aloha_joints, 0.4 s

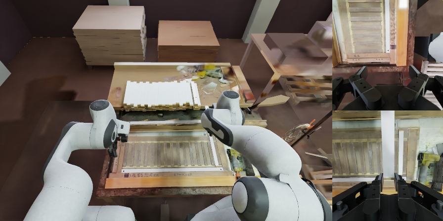R joints 24 -18 -34 -140 -12 124 -46, 437 -314 262, -1 0 -100, 0 -100 0, 21. L joints -1 -40 0 -153 0 112 44, 328 225 315, -2 0 -100, -100 0 2, 85. Camera -87 0 1126, 63 -3 -78, -3 -100 2
[-0.014, -0.701, -0.005, -2.667, 0.003, 1.947, 0.769, 1.00, 0.424, -0.308, -0.595, -2.447, -0.208, 2.166, -0.808, 0.25]

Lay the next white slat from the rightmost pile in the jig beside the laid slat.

[-0.014, -0.701, -0.005, -2.667, 0.003, 1.947, 0.769, 1.00, 0.304, -0.460, -0.603, -2.743, -0.355, 2.316, -0.782, 0.12]
